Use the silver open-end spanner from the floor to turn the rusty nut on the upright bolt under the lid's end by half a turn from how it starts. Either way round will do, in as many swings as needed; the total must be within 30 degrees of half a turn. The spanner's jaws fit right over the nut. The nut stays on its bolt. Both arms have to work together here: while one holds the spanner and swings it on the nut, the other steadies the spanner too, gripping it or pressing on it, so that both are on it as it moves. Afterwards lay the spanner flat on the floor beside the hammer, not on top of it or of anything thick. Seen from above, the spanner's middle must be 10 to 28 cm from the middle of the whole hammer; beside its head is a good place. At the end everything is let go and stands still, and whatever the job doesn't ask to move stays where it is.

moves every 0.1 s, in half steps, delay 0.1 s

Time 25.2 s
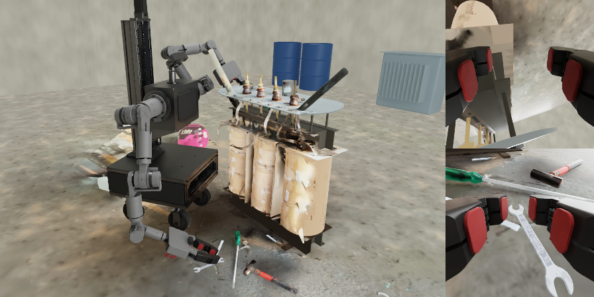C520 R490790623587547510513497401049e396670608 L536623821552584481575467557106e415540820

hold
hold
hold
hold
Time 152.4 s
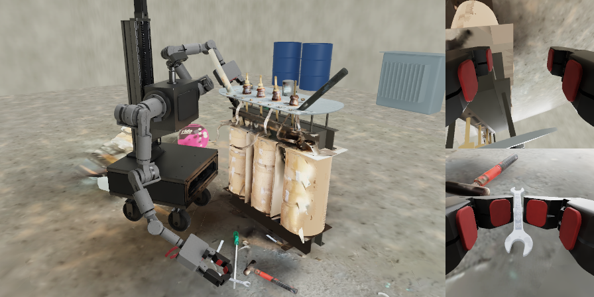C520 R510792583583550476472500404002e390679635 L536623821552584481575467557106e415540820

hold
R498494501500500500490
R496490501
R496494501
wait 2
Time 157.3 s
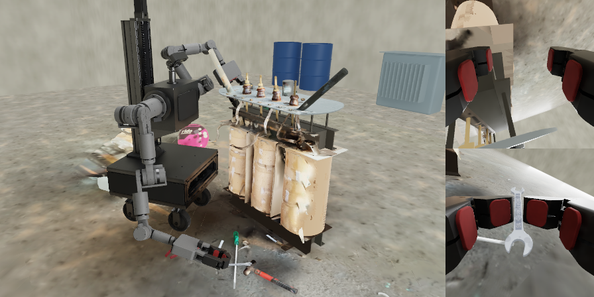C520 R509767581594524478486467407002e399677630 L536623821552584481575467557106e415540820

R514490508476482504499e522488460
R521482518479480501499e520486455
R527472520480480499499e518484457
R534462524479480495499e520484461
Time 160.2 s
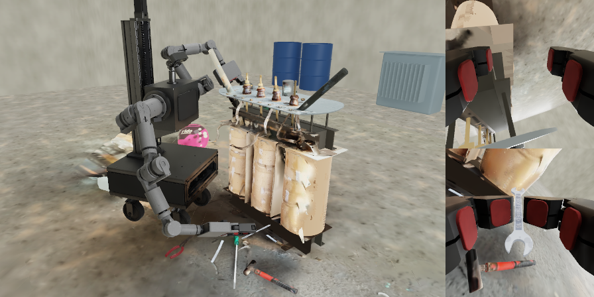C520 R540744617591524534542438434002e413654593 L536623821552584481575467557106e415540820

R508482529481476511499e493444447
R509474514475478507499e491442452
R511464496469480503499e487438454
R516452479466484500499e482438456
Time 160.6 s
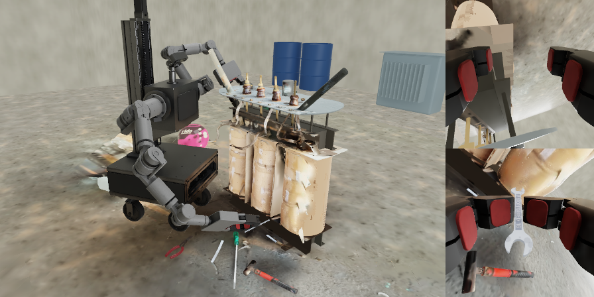C520 R542739623582536544556433452002e412643582 L536623821552584481575467557106e415540820

R524438466462488495499e476438458
R532422454460490489499e474438463
R538406446460492485499e471442468
R543390444461496480499e469444473
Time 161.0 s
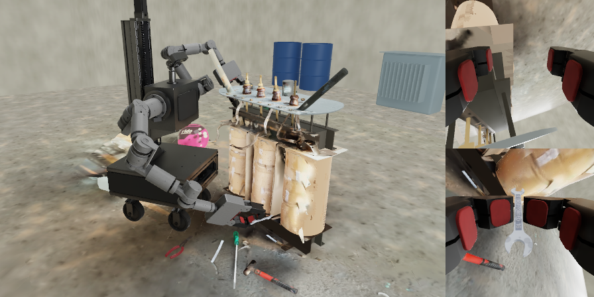C520 R547725616580544541556420477002e407630574 L536623821552584481575467557106e415540820

R543378448461498476499e468448476
R541366455465500474499e467452480
R537364461470500475499e469458486
R531368469474500475499e472464489
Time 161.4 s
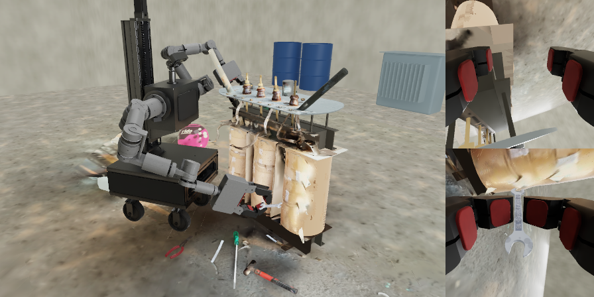C520 R556699607586539531542409500002e401620569 L536623821552584481575467557106e415540820

R525380480478500476499e476472492
R517398488484500480499e479478495
R510424492488500485499e486484497
R505456496493500492499e491490499
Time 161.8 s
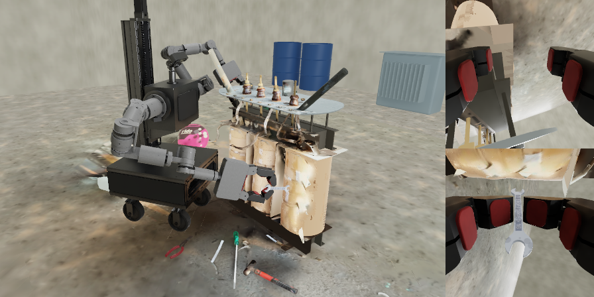C520 R560676604592530527527405513002e396614568 L536623821552584481575467557106e415540820

R502484499e497496499
hold
hold
hold
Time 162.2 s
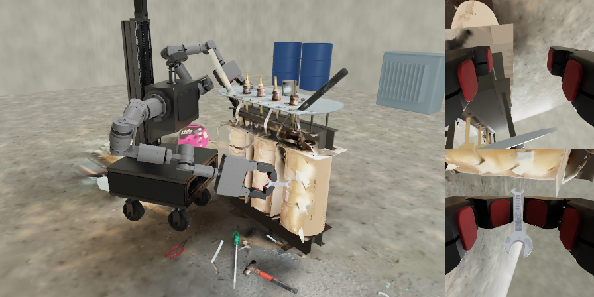C520 R561672604592528526525404515002e395613568 L536623821552584481575467557106e415540820

hold
hold
R501496502497500497499 L500494511500498500500
R499492504494500494499 L499490522498494501500
R498490507492500495499 L499488526498494501500e489500540
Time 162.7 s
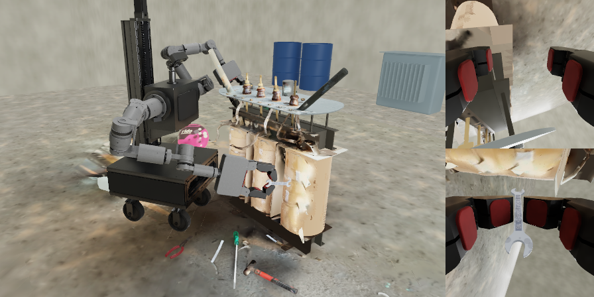C520 R561671604593527526523404516002e395614568 L536623823552583481575467558106e414540821

R498492507492500495499 L499488526498494501500e487502552
R502486506493500492499 L499488526497494499500
R500490506494500494499 L499488526
R498492505492500495499 L499488526498494501500
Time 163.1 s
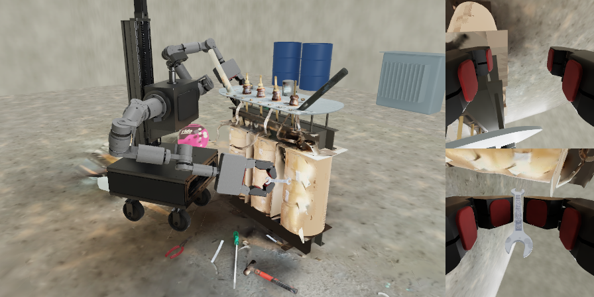C520 R561669605594524524519404522002e394615568 L535620828552583482572468561106e413540828

R499490504494500494499 L499490522e495502532
R500492506494500494499 L499490520498496501500e491504539
R500492506492500495499e502498499 L499486522497496499500
R500490506492500495499 L501484525497494499500
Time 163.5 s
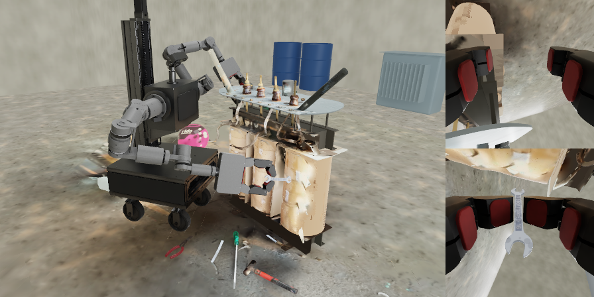C520 R561668606595521523515405527002e393616568 L535618833553583483570469564106e413540833

R500488506494500494499 L501484525497494499500
R498490507494500494499 L500484523498494501500
R498492507492500495499 L500486523498494501500e500500523
R500490506492500495499 L500486523497494499500e497504527
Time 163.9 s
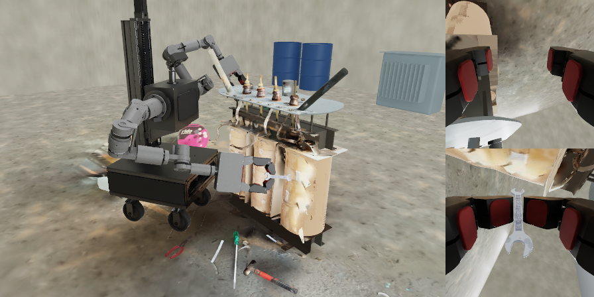C520 R560666608596519522511406532002e393616568 L535614838554583484567469568106e413540834

R501490504494502494499 L501488519
R500492506494500494499 L503482514497498499500
R498488507494500494499 L506478511495498498500
R498490507492500495499 L506476511495498498500
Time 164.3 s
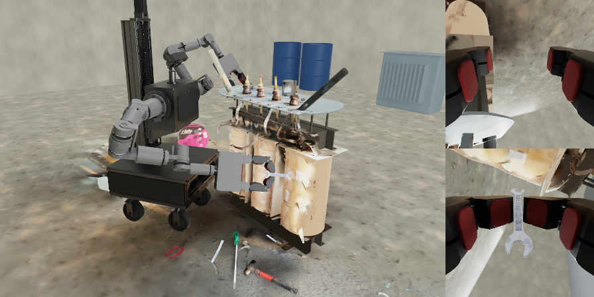C520 R560664609597516521507407537002e393616568 L536611842555582484565470570106e413540838

R500490506492500495499 L506474511495498498500
R500490506494500494499 L506474511495498498500
R499490509494500494499 L505476509493498498500
R498490507492500495499 L505476509493498498500
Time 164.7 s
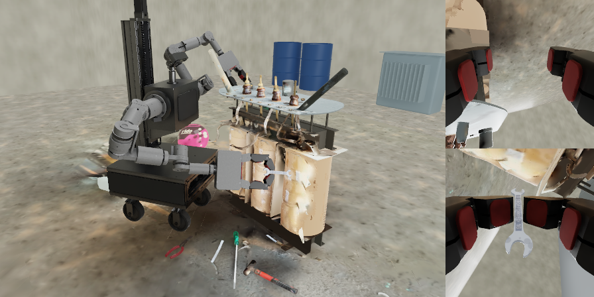C520 R560662610597513520503409542002e393617568 L537605844557580482563471572106e414540840

R500492506494500494499 L505480509
R499492504494500496499 L506480506497498497500
R498492507492500496499 L508476504494498496500
R498490507492500495499 L508472504494498496500
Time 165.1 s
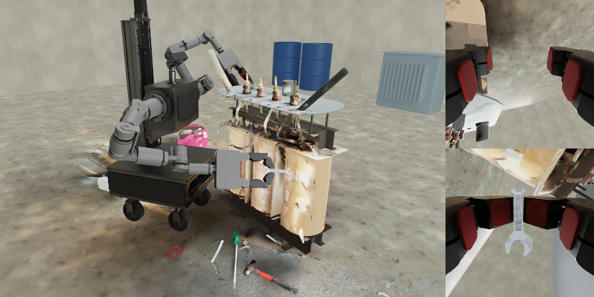C520 R560660612598510519500412547002e393618568 L538601846559578480562473574106e416539843

R500490506493500492499 L508474504495500498500
R498490507493500492499 L508474504495500498500
R499490509492500495499 L508474505492500496500
R501490508492500495499 L508474504492498496500
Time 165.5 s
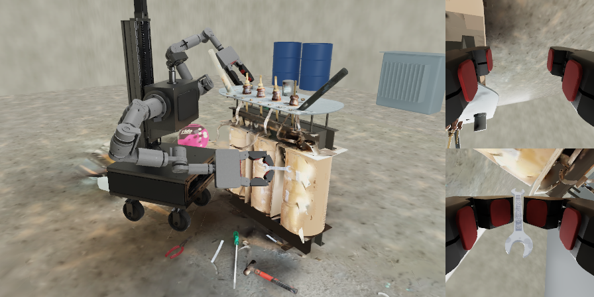C520 R560658613598507519496414552002e394619569 L540595847561576477561474575106e417539845

R500490506494500496499 L507478502
R500492506494500496499 L507478502497500497500
R498492507494500494499 L508476504494500496500
R498490507493500492499 L508472504492500496500
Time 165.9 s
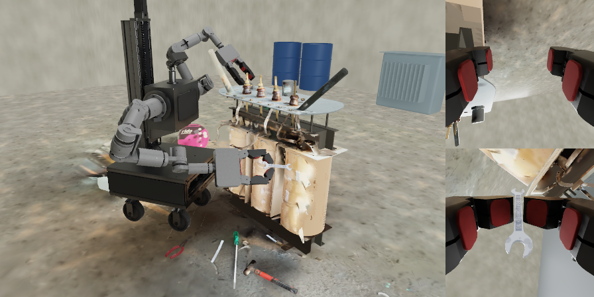C520 R560656615598504519493417556002e394620569 L542590847563574474560476576106e418538847

R498490507492500495499e510494498 L508472504493500498500
R500490506492500495499e512490498 L507474502495500498500
R500484506491500493499 L507474502494500496500
R499488509494500494499 L507472502494500496500
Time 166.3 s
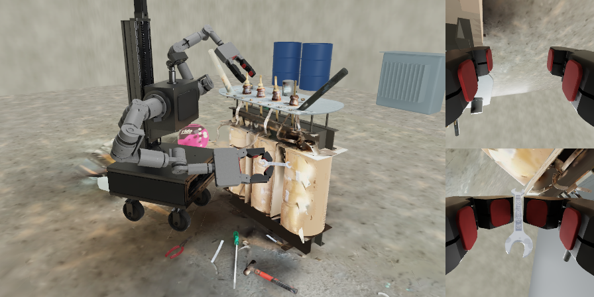C520 R559654616598501519489421560002e396620569 L543584848564571471559478577106e420538850

R500492506494500496499 L507478502
R500492506494500494499 L503478497495500498500
R500490506494500494499 L502476493491502499500
R499490509492500495499 L503474490491504499500
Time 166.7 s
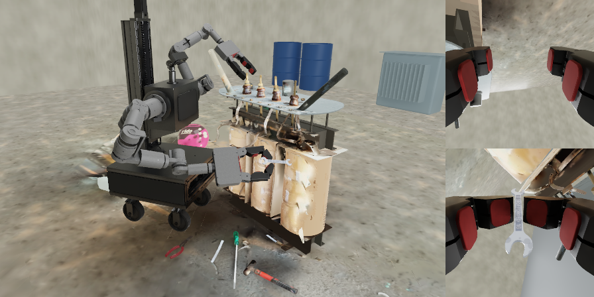C520 R559652618598498519486424564002e396621569 L544579848566568468559480578106e421537852

R498490507492500495499 L505474490493504498500
R498490507494500494499 L503474490492502496500
R501490508493500492499 L503474490492502496500
R501490508491500493499e513496500 L502472489493504498500
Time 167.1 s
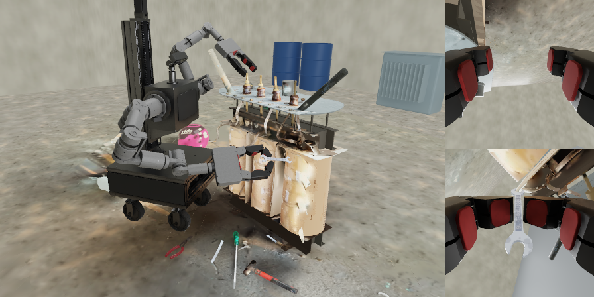C520 R559650619598494519483429568002e397622570 L545573846566565463560483578106e424537855

R498492507492500496499e510490498 L502478493493502498500
R499488504494500496499 L500482489493502498500
R499490504494500494499 L501478485493504498500
R498488507493500492499 L500478483493506498500
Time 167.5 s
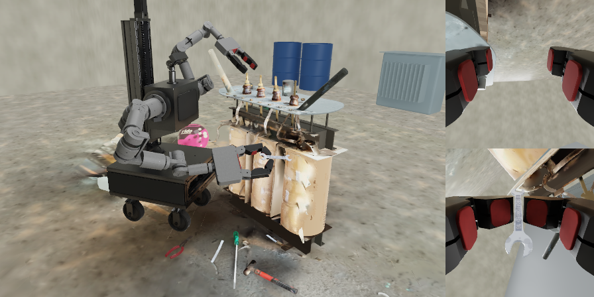C520 R559648620598492519480433572002e399622570 L545569844566562458562486577106e425537857

R499490509492500495499 L499478481493506498500
R501490508492500495499 L499478481493506498500
R500490506492500495499 L498478484493506498500
R498488507494498494499 L498478484494504500500
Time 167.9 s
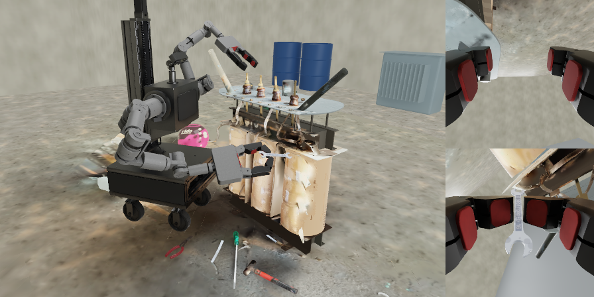C520 R559646622597488520477438575002e400623570 L545564840565559452565489575106e427537860

R500492506494500494499 L499480485494504500500
R500492506494500494499e513496500 L500482483493504498500
R498492507494500494499e513492500 L500480483493504498500
R498486507492500495499 L498476484493506498500
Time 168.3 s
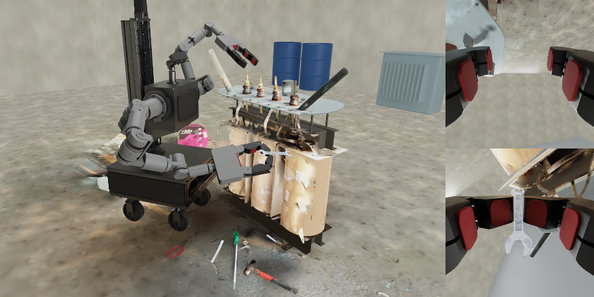C520 R559644623597485521475443578002e401624571 L545560837564556448567492574106e429537862

R499488509492500495499 L498476484491506499500
R500488506494500494499 L500478483491504499500
R500488506494500494499 L499478481493504498500
R500490506491500493499 L499478481493506498500
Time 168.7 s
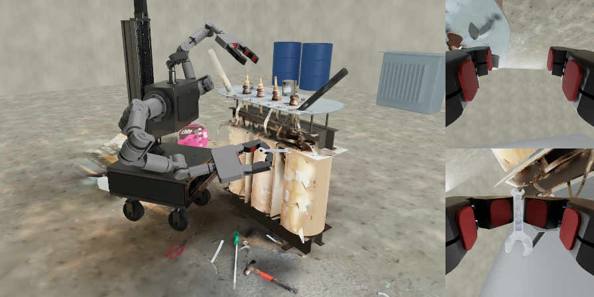C520 R559642625596482522472448581002e402624571 L545555833563552442570496572106e432537864

R498492507494500494499 L499482485494504500500
R498492507494500496499 L500482487494504500500
R500490506492500495499 L498478484493506498500
R501490508492500495499 L500478483493506498500
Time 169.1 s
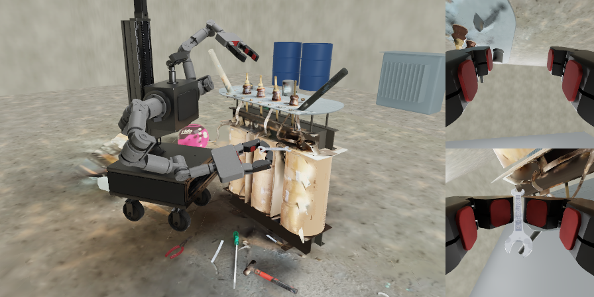C520 R559640626595480522470454584002e403625571 L544550830561549438572498569106e434537866

R499490509494500494499 L499478481493504498500
R498490507494500494499 L499478481493504498500
R498488507491500493499 L498476484493506498500
R499490509491500493499 L498478484493506498500
